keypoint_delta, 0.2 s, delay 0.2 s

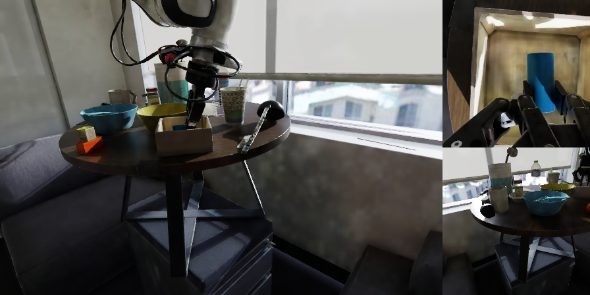R -93 182 616, -32 95 -2, -20 -5 98, 29. Camera 227, -2 36 93, 100 5 0

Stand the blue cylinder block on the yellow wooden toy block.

R501445500493499526505501470
